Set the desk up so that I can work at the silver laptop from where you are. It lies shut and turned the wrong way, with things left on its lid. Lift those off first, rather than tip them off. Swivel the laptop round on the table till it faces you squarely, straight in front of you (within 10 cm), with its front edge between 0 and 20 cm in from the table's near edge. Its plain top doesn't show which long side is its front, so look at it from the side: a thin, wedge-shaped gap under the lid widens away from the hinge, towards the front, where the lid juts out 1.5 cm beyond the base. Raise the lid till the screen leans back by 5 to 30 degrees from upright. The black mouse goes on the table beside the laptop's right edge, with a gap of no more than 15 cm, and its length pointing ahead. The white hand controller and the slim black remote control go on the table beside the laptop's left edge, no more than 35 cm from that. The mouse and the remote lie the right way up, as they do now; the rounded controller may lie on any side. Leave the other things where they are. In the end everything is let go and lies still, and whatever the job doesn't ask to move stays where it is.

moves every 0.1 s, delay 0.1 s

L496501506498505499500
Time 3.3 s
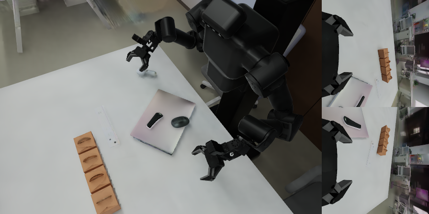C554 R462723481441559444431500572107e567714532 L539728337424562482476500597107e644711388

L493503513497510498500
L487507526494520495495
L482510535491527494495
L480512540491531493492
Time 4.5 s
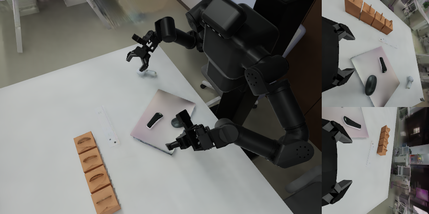C554 R462723481441559444431500572107e567714532 L519737375450581531576523560090e627691344

L477508538490531494500
L476507539490531495493
L476508537490531495495
L477508537490531494493
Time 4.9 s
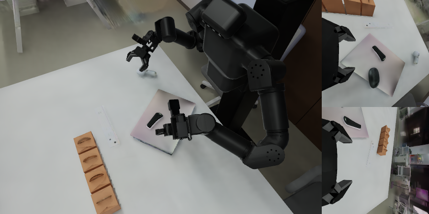C554 R462723481441559444431500572107e567714532 L509741392476590536597521512082e600693343

L477508536490530494495
L477508537490530495493
L477508536490530494495
L478508533490529494494
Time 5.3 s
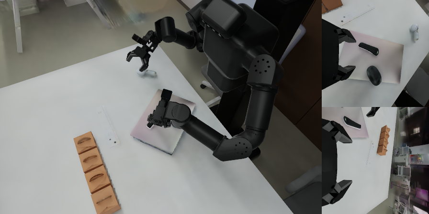C554 R462723481441559444431500572107e567714532 L501745407500596529594510467075e576693350

L478507531491527495500
L485505522493519497500
L490503514495512498500e472482513
L496502504497505499500e485486503
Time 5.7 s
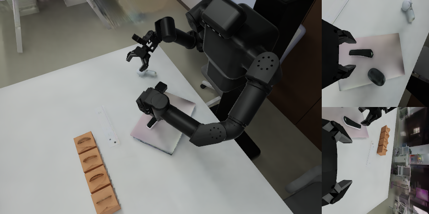C554 R462723481441559444431500572107e567714532 L495747417512598518580501441072e560690360

L497500499
hold
hold
hold
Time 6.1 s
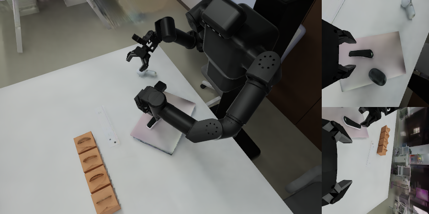C554 R462723481441559444431500572107e567714532 L494747416512598516580501439072e557687360

hold
L501507501
L501512503
L505526507
L506536509
L508536508501501498490e499507508
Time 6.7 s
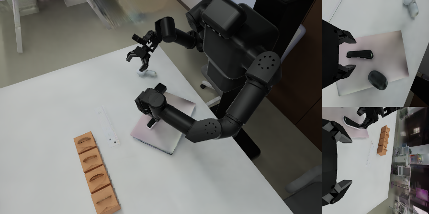C554 R462723481441559444431500572107e567714532 L494754418511598516580501440072e557689362

L507529507500500498489e499505507
L504519503499500499488
L503512503500500500493
L502506501500500500460
